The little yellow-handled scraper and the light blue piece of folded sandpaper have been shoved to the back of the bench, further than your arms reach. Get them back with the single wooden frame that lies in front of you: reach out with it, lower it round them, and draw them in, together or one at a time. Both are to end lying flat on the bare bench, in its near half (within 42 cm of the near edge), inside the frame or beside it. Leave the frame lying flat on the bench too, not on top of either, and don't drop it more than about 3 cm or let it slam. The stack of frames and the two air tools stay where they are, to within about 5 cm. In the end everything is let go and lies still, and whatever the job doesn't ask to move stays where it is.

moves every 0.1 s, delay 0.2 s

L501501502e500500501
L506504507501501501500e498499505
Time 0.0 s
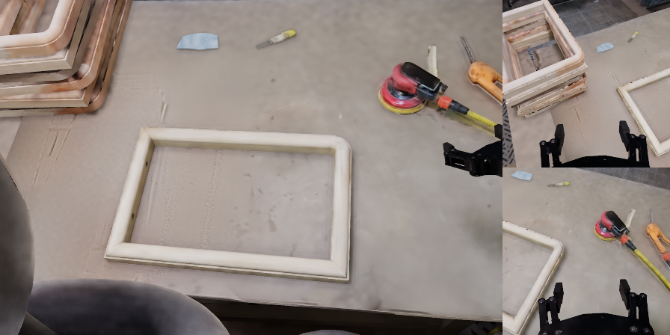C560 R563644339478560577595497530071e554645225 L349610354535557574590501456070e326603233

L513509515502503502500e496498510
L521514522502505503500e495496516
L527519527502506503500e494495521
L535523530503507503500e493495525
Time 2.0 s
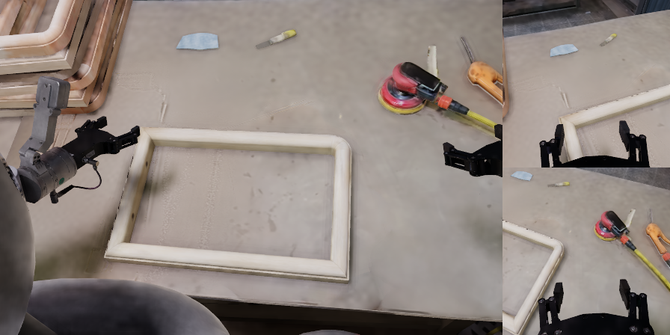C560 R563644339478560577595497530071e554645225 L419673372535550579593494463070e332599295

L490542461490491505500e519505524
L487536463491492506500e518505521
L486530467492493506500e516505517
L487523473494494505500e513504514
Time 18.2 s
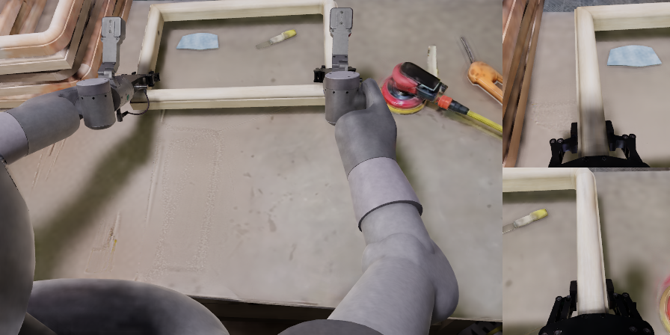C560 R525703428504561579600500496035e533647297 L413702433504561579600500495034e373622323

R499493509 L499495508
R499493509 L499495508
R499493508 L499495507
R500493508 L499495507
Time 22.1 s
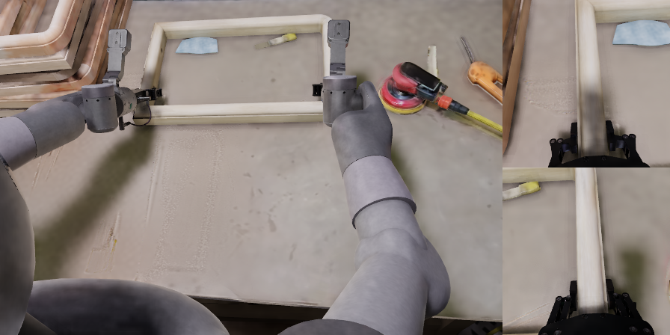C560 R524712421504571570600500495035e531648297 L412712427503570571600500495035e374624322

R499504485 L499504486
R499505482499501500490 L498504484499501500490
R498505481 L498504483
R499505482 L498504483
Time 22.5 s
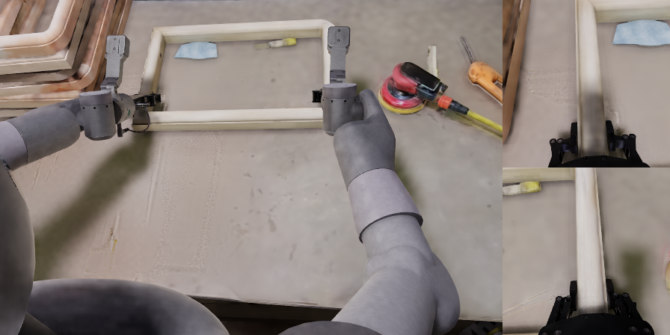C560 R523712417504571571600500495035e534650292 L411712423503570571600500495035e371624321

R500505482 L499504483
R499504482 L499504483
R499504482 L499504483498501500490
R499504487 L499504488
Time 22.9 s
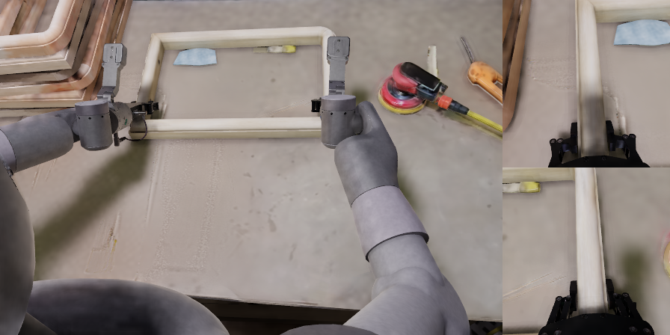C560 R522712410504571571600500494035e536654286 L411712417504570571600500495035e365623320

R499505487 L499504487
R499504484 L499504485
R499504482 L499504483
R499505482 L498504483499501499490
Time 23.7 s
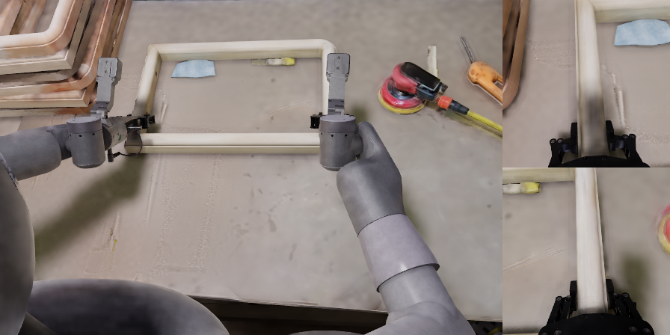C560 R521712400505570571600501493035e540657276 L409712408505571571600500493035e358621316

R500505486 L499504487
R499505486 L499504487499501500490
R499504484 L499504485
R499504482 L498504483
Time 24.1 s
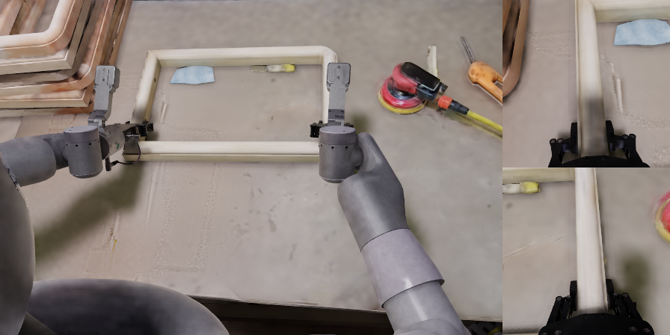C560 R521712395505571571600501493035e541658271 L409712403505571571600500493035e355621315

R499504482 L499504482
R499505482 L498504483
R499505482 L498504483
R499505482499501499490 L498504483
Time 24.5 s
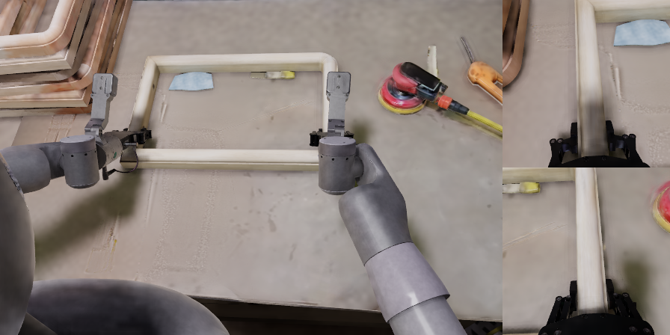C560 R520712390505571571600501493035e542659267 L409712398505571571600500493035e353620313

R499504481 L498504483
R499505486 L499504487
R499505486 L499504486499501500490
R499504484 L498504484
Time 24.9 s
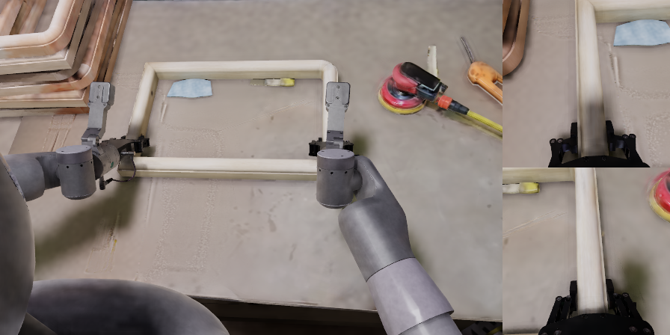C560 R520712384506570571600500492035e543659262 L408712393505570571600500492035e350620311

R499504482 L499504483
R500504482 L499504483
R499505482 L499504482
R499505482 L498504482
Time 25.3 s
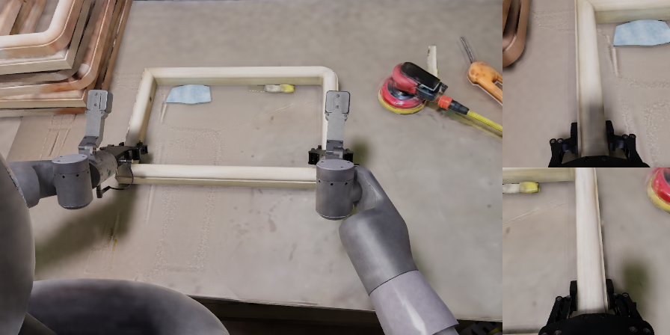C560 R519712379506570571600500492035e545659257 L408712389505570571600501492035e348620309

R499505481 L498504483
R499504481 L499504483498501499490e495496497
R499504486 L499504487e496496498
R499505486498501500490 L498503487
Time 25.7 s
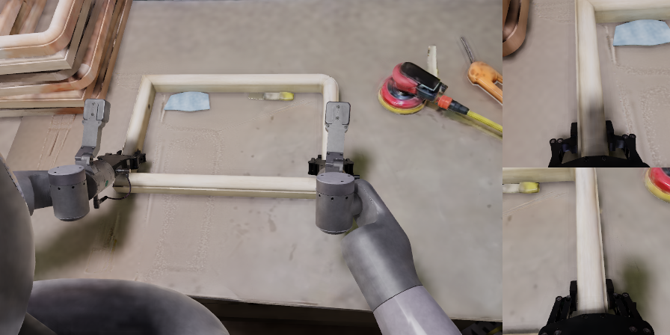C560 R519712373506570571600500491035e546659252 L407712383506570571600500492035e346619308

R499504484 L498503485
R499504482 L498503482
R499504482 L499503482
R499504482 L499504483
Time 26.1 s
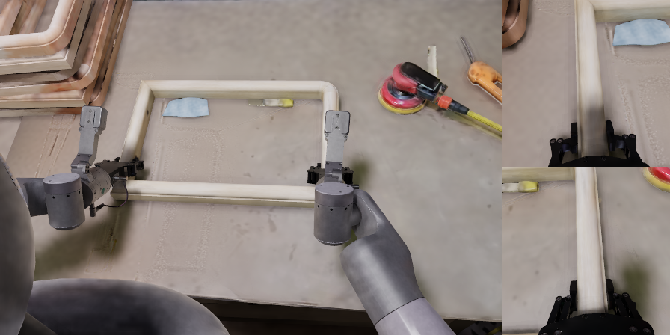C560 R518712368506571570600501491035e546658248 L406712379506571570600500491035e344618306

R499504482 L499504483
R499504482 L498503483
R499504482 L498503483499501500490
R499504486 L499503487
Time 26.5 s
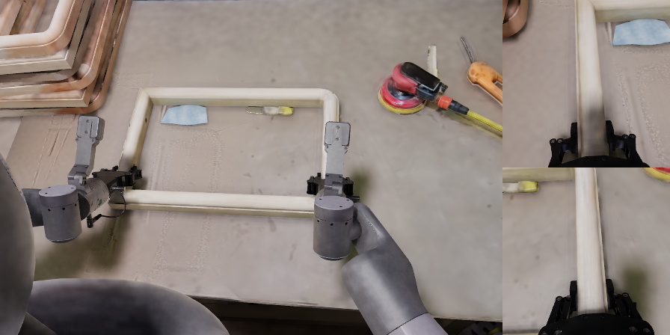C560 R517712361506571570600501490035e548657243 L406712372507571570600500491035e342618304

R500504487 L499503487
R500504486500501499490 L499504487
R499504486 L499504486
R499504486 L499504487
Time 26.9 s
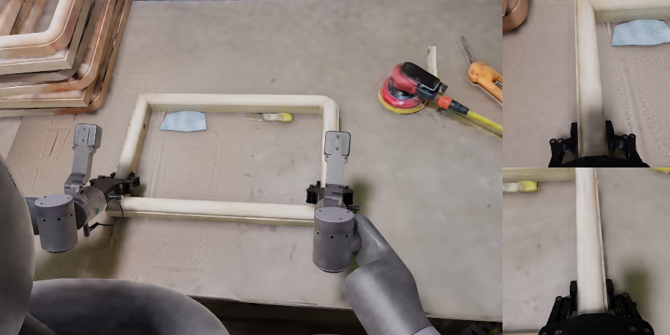C560 R517712357507570571599501490035e549655239 L405712369507570571599500490034e341618303

R500504487 L499504487
R500504489 L499504488
R499504490 L499504489499500500490
R499504490 L499503490
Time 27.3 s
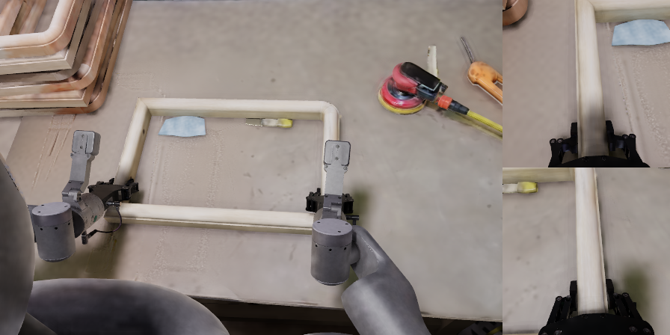C560 R516712353507570571599501489035e549654236 L405712365507570571599500490035e340618302

R500504491 L499503491
R500504492 L499503491
R500503492 L499504492500501499490
R500503492 L499504492
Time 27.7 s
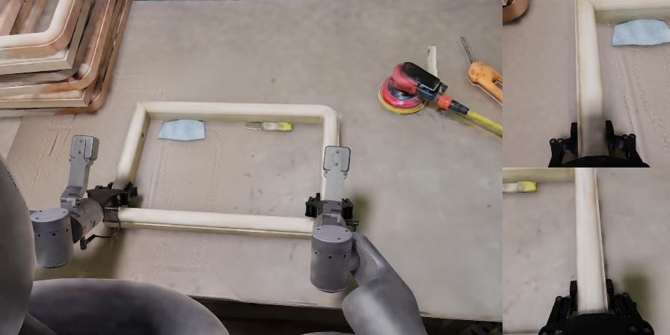C560 R516713351507570571599501489035e550653234 L405712363507570571599500490035e339618301

R500503493 L500503492
R501503493 L500503493
R501503493500500499490 L500503493
R500504493 L500503492
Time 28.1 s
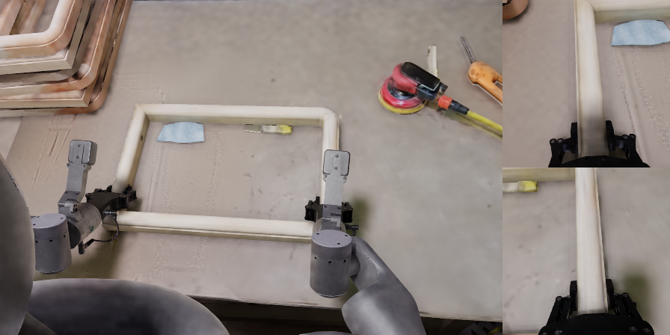C560 R516712349507570571599501489035e550653233 L405713361508570571599500489034e339618300

R500504493 L499503492
R500504492 L499503492
R500504492 L499503492
R500503493 L499503492
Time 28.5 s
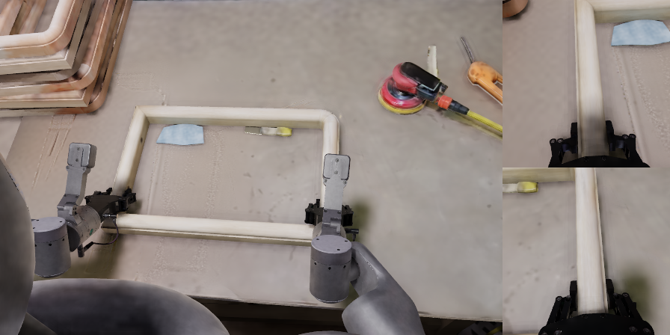C560 R516713348507570571599501489035e550652232 L405713360508569571599500489034e338618299

R501503494 L500502494
R501503496 L500502496
R501504497 L500503496
R501504497 L500503497
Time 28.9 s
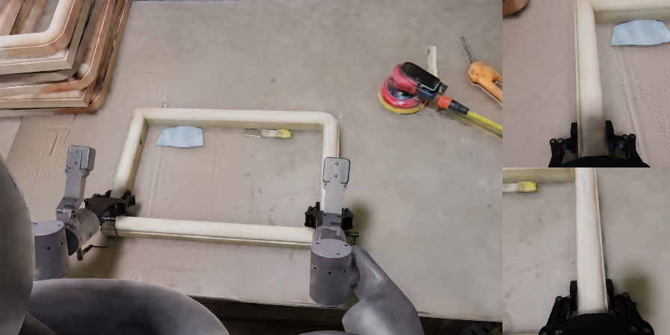C560 R516713346507570571599501489035e551651231 L404713359508570571599500489034e338618299

R501504497 L500503497
R500503497 L500502497
R500503498 L500502498
R500502498 L500502498
R500502499
R500502499
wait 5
R500500499500500500536 L500501499500500500536
R500500499500500500536 L500501499500500500536
R500500500500500501532 L500500500500500500532
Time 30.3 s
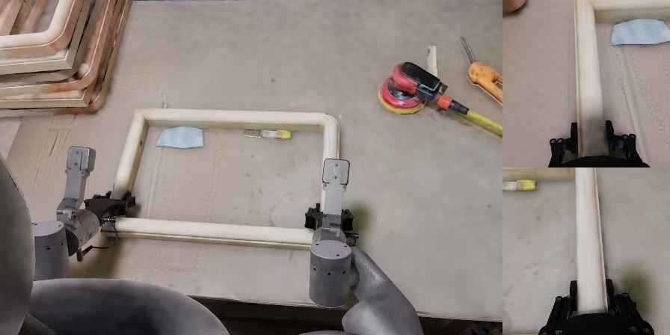C560 R516713346508570571599499489038e551651231 L404713358508570571599499489037e338618299

R499499501501500501513 L501497502501500500513
L501497502
L502498502
L502498501
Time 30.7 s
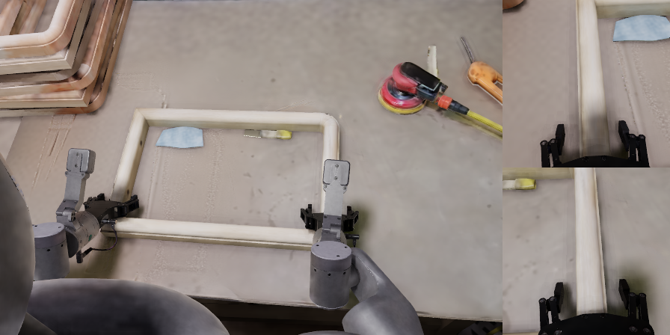C560 R516714346508570571599500489070e551651230 L404714357507570571599500490069e338619299

L501499501
R500494500 L500493501
R500488500 L500487501
R501484500 L499485500
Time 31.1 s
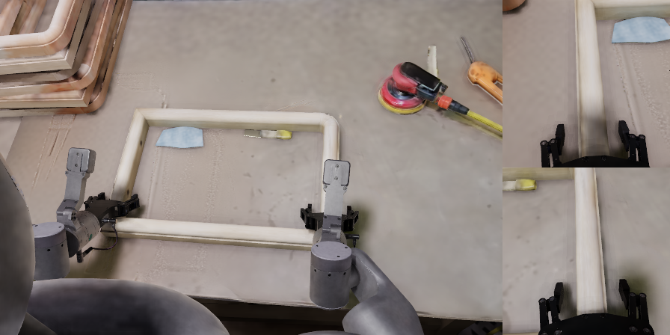C560 R516713346507570571599500489070e551651230 L404713358508570571599500489069e338618299

R501484500 L499485500
R501486500 L499486500
R501486500 L499486501
R500485500 L499486501
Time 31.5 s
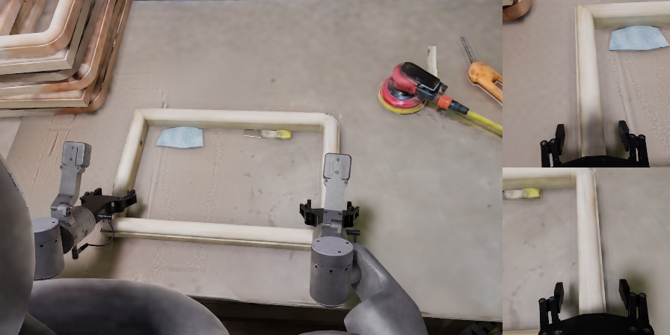C560 R516707346507570571599501489070e552650230 L405707358508570571599500489069e336615297

R501485501 L499485500
R501485501 L499484500
R501486500 L499486500
R500491500 L499492501
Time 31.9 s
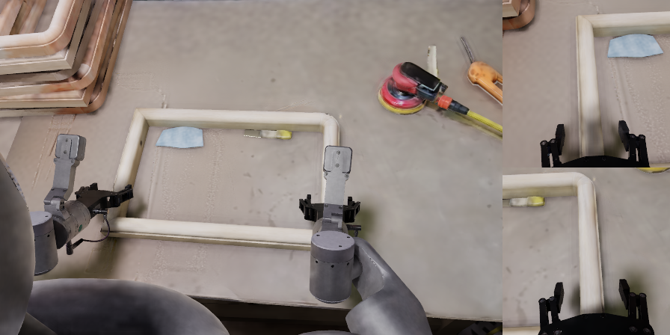C560 R516701346507570571599500489070e552649230 L405701358508570571599500489069e334613296

R501497500 L499497500
hold
hold
hold
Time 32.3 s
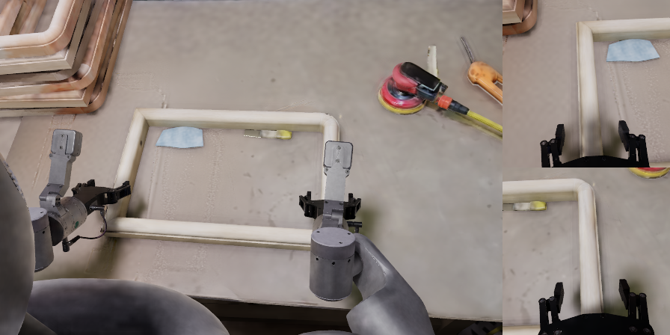C560 R516699346507570571599500489070e553649230 L405699358508570571599499489069e334612295

hold
hold
hold
hold
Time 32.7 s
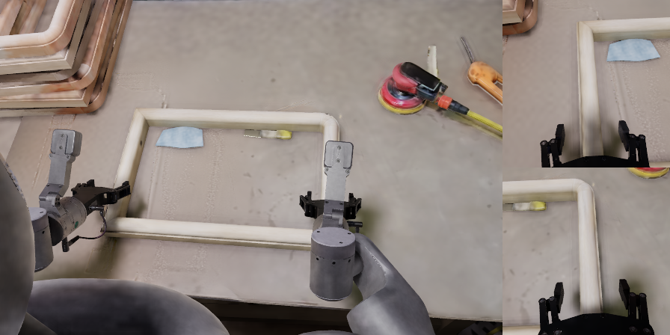C560 R516699346507570571599500489070e553649230 L404699358508570571599500489069e334612295

hold
hold
hold
hold
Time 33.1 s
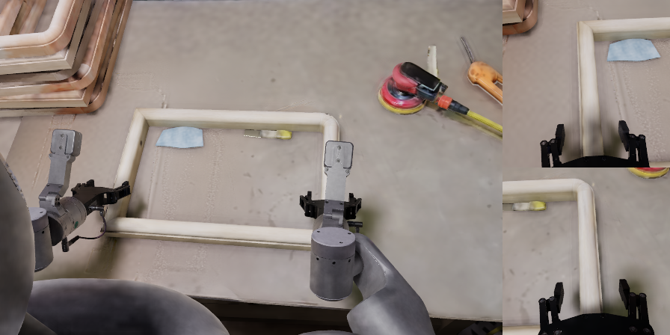C560 R516699346508570571599500489070e553649230 L404699358508570571599500489069e334612295

hold
hold
hold
hold
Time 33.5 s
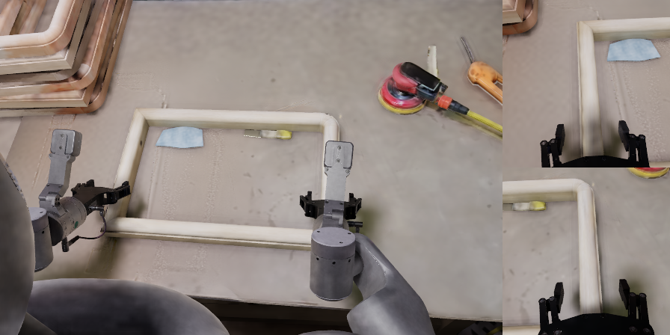C560 R516699346508570571599500489070e553649230 L404699358508570571599500489069e334612295

done
